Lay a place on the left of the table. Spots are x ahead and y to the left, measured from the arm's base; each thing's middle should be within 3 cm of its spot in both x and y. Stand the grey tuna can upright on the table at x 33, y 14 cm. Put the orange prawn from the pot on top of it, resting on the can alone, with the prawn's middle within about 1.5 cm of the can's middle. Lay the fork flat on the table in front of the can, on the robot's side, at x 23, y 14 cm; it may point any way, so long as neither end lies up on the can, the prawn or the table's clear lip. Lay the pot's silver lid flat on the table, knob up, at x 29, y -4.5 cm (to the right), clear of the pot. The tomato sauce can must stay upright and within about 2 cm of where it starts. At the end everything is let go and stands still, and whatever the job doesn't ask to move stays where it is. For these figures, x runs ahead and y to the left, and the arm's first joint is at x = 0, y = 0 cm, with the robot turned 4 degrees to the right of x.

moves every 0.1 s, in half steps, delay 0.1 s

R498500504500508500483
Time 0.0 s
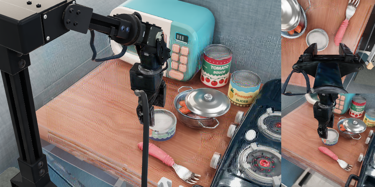C539 R503624387506600500463502407051

R494498508502518502483
R492498510502528502490
R489498513502536504500
R489498517504536504500
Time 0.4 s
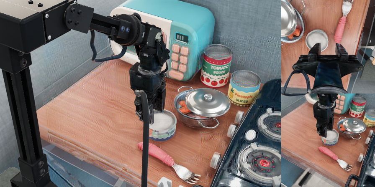C539 R502624388506600499448502414034

R491500518504536502500
R489506519502536504500
R489510519502536504500
R491512512502538504500
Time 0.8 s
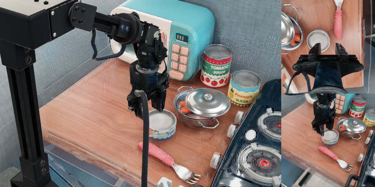C539 R501625390505600498427502432034

R492512510502538504500
R494512508502538504500
R496512508504538504500
R494510510504530502500
